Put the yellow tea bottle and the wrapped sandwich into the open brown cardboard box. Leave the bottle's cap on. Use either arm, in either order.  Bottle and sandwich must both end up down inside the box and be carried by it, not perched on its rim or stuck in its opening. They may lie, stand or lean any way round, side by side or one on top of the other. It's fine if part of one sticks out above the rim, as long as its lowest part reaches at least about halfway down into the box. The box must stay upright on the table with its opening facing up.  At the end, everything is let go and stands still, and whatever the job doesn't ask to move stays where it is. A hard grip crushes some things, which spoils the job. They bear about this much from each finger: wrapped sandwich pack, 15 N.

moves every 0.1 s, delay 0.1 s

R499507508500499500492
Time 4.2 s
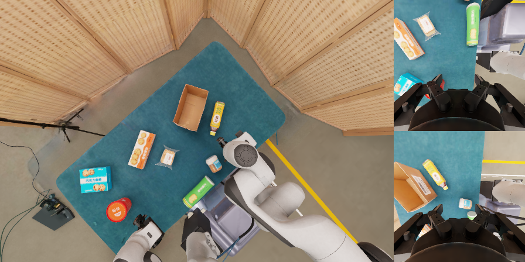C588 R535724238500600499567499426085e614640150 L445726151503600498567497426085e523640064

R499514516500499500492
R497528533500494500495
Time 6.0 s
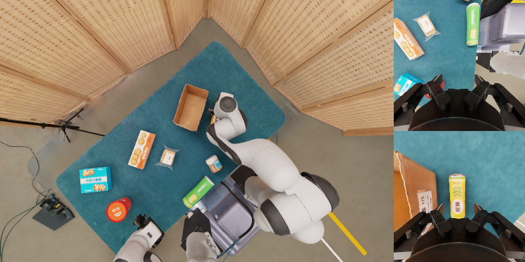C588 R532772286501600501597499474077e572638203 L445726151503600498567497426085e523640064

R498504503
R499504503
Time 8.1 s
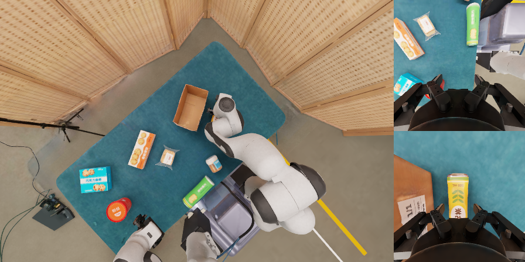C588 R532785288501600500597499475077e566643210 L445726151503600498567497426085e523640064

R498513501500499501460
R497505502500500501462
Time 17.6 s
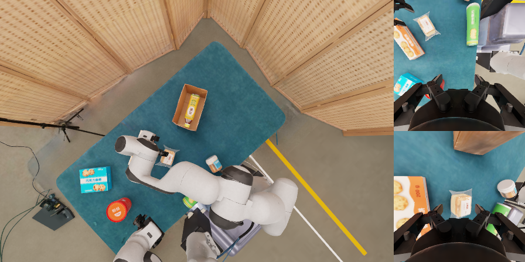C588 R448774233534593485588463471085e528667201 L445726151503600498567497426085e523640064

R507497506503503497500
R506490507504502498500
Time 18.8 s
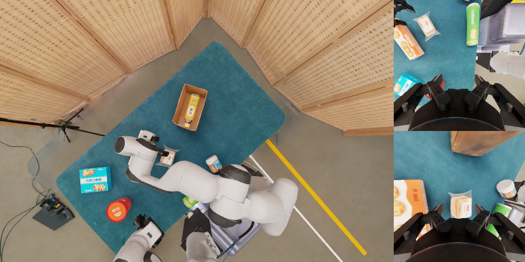C588 R449774234537592487586461468085e528668201 L445726151503600498567497426085e523640064

R502502499
hold
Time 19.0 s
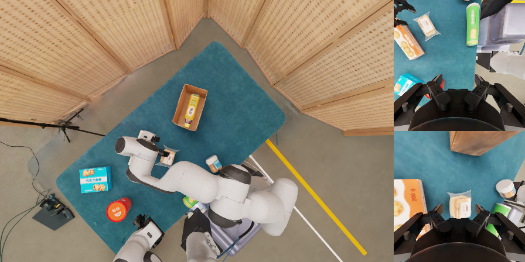C588 R450775234537592487586460468085e528667201 L445726151503600498567497426085e523640064

hold
hold
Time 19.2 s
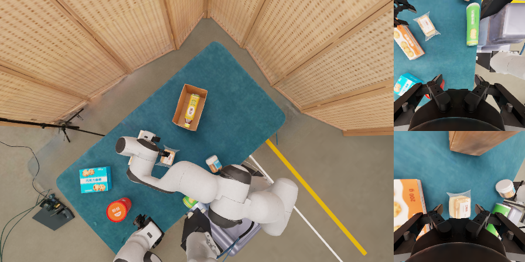C588 R450775234538592486586460468085e528667201 L445726151503600498567497426085e523640064

hold
hold
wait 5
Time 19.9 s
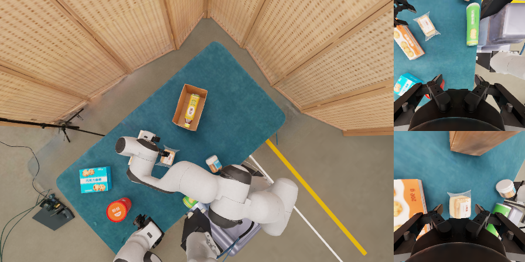C588 R450775234537592487586460468085e528667201 L445726151503600498567497426085e523640064

hold
R504510499
R508519497
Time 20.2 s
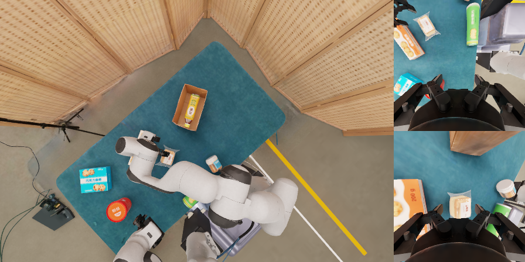C588 R450775234537592487586461468085e528667201 L445726151503600498567497426085e523640064

R512528495
R515533494
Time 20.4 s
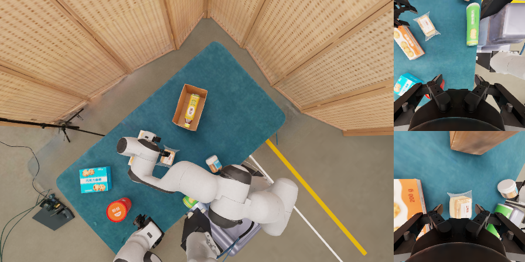C588 R451777233537592487586461468085e528667201 L445726151503600498567497426085e523640064

R514528495
R512521496
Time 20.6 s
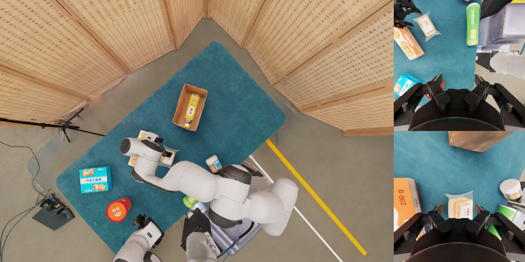C588 R453782232537592487586461468085e528667201 L445726151503600498567497426085e523640064

R510515497
R508511498
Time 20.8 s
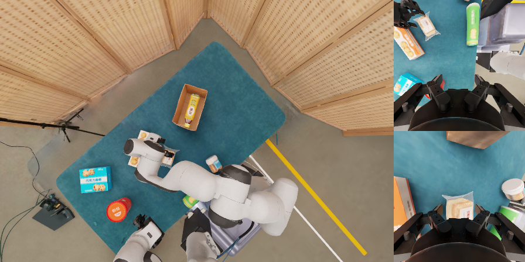C588 R455786232537592487586460468085e528667201 L445726151503600498567497426085e523640064

R508510498
R507510498
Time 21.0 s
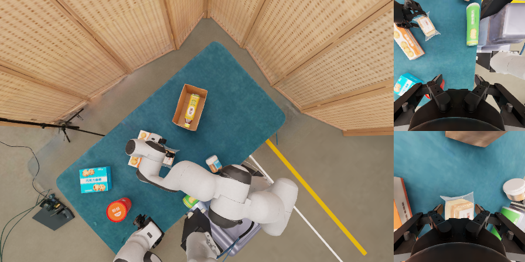C588 R456788231537592487586461468085e528667201 L445726151503600498567497426085e523640064

R507511499
R507511499
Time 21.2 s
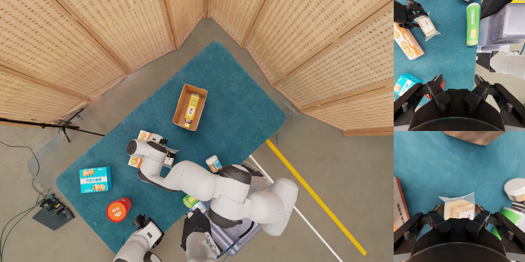C588 R457789231537592487586461469085e528667201 L445726151503600498567497426085e523640064

R505508500
R504505500
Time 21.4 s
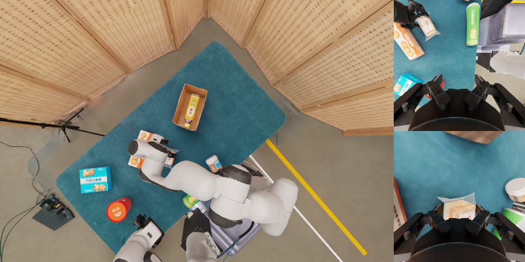C588 R458791230537592487586461468085e528667201 L445726151503600498567497426085e523640064

R503504500
R502503500
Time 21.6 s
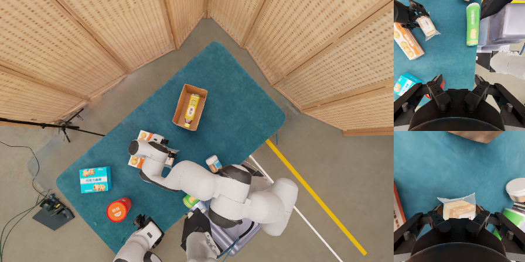C588 R458791230537592487586461468085e528667201 L445726151503600498567497426085e523640064

R502502500
R502502501
R501501501
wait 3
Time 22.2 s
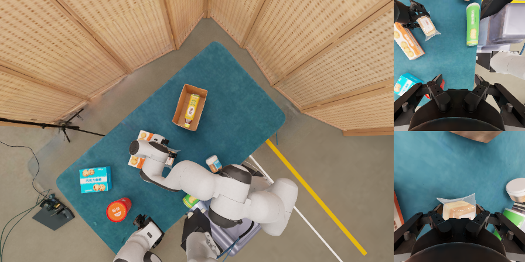C588 R458792230537592487586461468085e528667201 L445726151503600498567497426085e523640064

hold
R500500501500500500494
R500500500500500500494
R499499500500500500494
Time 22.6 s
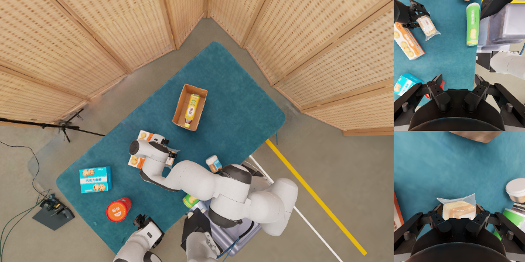C588 R458792230537592487586461468082e528667202 L445726151503600498567497426085e523640064

hold
R502491499
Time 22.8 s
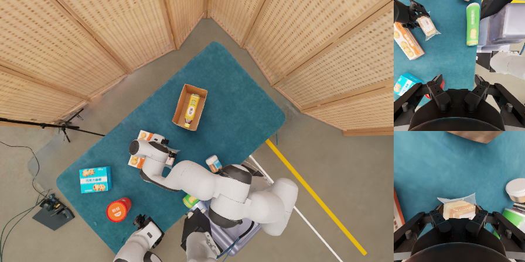C588 R458791230537592487586461468079e528667201 L445726151503600498567497426085e523640064

R504482498
R506460500
R507440502
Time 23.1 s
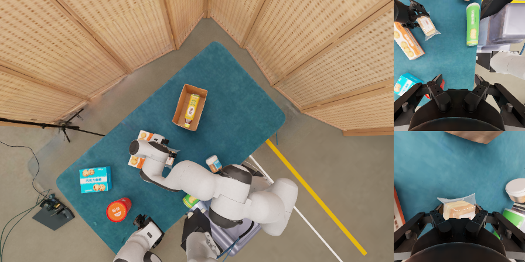C588 R458790231537592487587461468079e529666201 L445726151503600498567497426085e523640064

R511421510
R515411518500500501500
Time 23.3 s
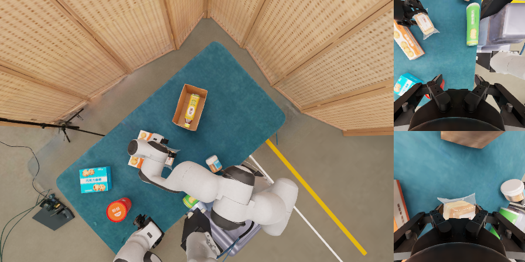C588 R459783232537592487586461468079e531663201 L445726151503600498567497426085e523640064

R521415533501499504500
R526423545501498507500
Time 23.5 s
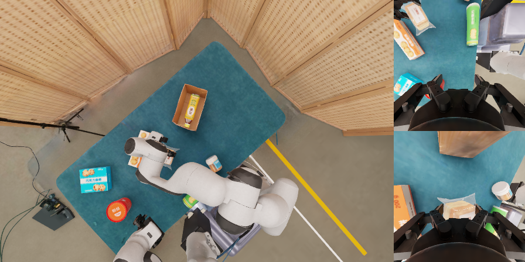C588 R460771235536593488586462467079e536658200 L445726151503600498567497426085e523640064

R533441557501497509500
R539455564502497510500
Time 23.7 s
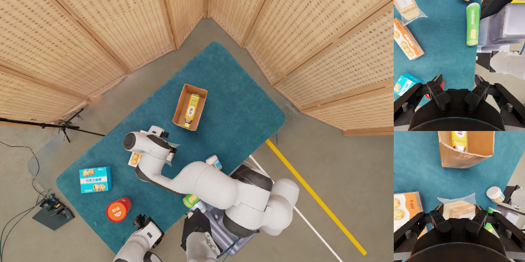C588 R462759243531594490588467466079e541653200 L445726151503600498567497426085e523640064

R542471569503496512500
R541481570504496514500
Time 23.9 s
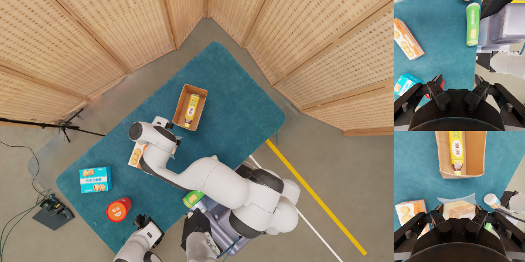C588 R468753254527596491590472466079e547649201 L445726151503600498567497426085e523640064

R541487570504495515500
R540489569504495515500
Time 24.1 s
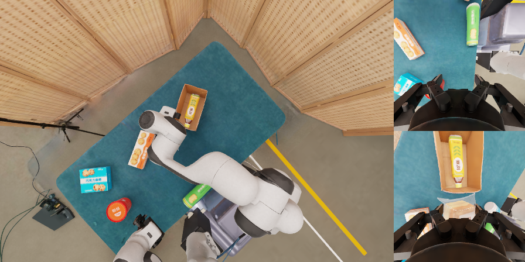C588 R474750266520598494592479466079e552647203 L445726151503600498567497426085e523640064

R539489569503495514500
R537488568502496514500
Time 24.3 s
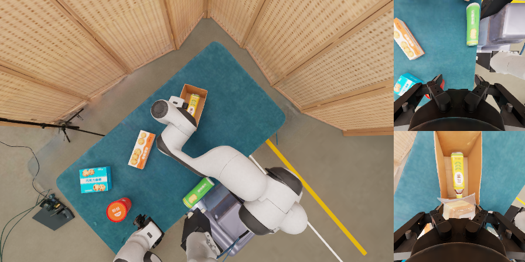C588 R480749278514599498593486467079e556645205 L445726151503600498567497426085e523640064

R532488563501497512500
R528488560500497510500
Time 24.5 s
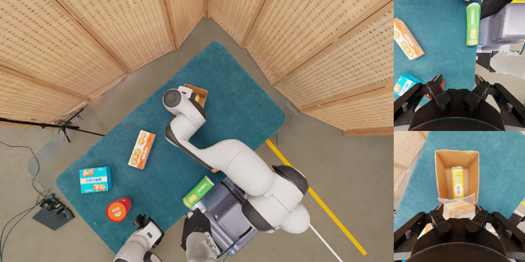C588 R487748290508600500594492468079e559645207 L445726151503600498567497426085e523640064

R518489545499498507500
R508490535499498506500
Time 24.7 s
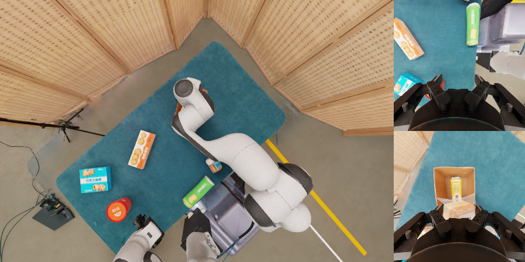C588 R494747299505600501595496468079e561645209 L445726151503600498567497426085e523640064

R496494521498498505500
R490497512498498504500
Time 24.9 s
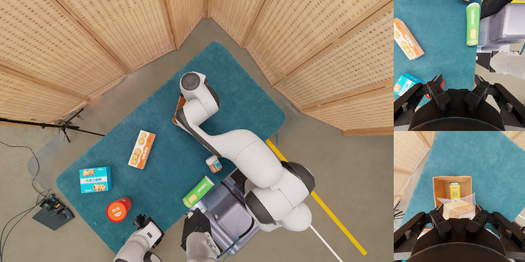C588 R497746303503600502595497468079e562645210 L445726151503600498567497426085e523640064

R488499506498498503500
R488498504498498503500
